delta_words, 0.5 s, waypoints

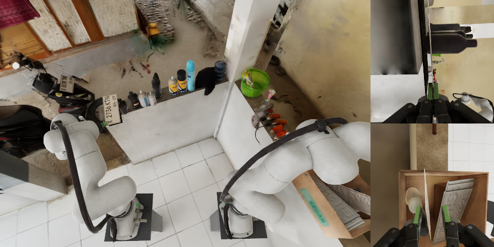R 874 939 122, -9 93 -36, -89 -24 -38, 36. L -553 1171 660, 90 0 44, 0 -100 0, 4. Camera 1186, -1 87 49, 100 1 0

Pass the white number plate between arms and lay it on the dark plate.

R right 3 down 22 near 2 tipaway 2 ccw 1 tipright 1 close 1 L left 5 down 8 away 1 tipaway 1 cw 1 close 3
